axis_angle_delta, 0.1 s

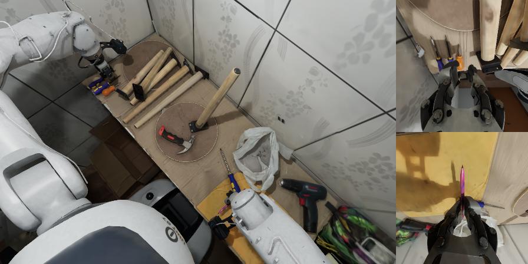R 298 -96 66, -1 5 -100, 8 100 5, 7. L 276 646 104, -1 -3 -100, 1 -100 3, 18. Camera 232 30 840, 20 21 -96, 73 -69 0

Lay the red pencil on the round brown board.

right position: 0.0 6.7 0.7; rotation: 0.74 -0.16 0.65 3.0; gripper: 0.0
left position: -0.3 -1.1 2.5; rotation: 0.89 -0.36 -0.26 1.8; gripper: 2.0
